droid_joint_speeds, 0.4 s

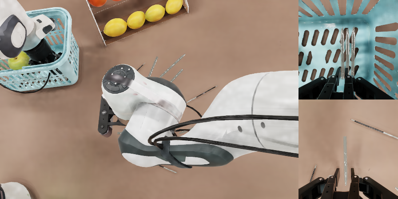R joints 69 48 -1 -84 1 133 -25, 253 140 26, 0 0 -100, 100 6 0, 28. L joints -5 17 -2 -140 -10 153 -2, 459 474 31, -8 -8 -99, 9 -99 7, 15. Camera 7 -2 851, 39 14 -91, 8 -99 -12

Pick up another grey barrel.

[0.00, 0.02, 0.00, 0.00, 0.00, 0.02, 0.00, 0.67, -0.02, -0.51, 0.04, 0.00, 0.09, -0.51, -0.10, 0.82]
